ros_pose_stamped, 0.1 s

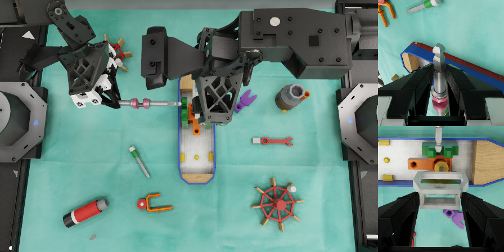R 22 -15 209, 0 25 -97, 100 1 0, 39. L 24 167 144, -48 -25 -84, 86 1 -50, 11. Camera -133 2 687, 19 1 -98, 1 -100 -1
right_pose: {position: {x: 0.0223, y: -0.0154, z: 0.2092}, orientation: {x: -0.697, y: -0.706, z: -0.088, w: 0.087}}
right_gripper: {position: 0.0392}
left_pose: {position: {x: 0.0241, y: 0.1671, z: 0.1438}, orientation: {x: -0.652, y: -0.703, z: 0.266, w: 0.098}}
left_gripper: {position: 0.0109}

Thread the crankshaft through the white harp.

right_pose: {position: {x: 0.0223, y: -0.0153, z: 0.2093}, orientation: {x: -0.698, y: -0.705, z: -0.087, w: 0.087}}
right_gripper: {position: 0.0230}
left_pose: {position: {x: 0.0235, y: 0.1537, z: 0.1477}, orientation: {x: -0.647, y: -0.705, z: 0.274, w: 0.095}}
left_gripper: {position: 0.0000}
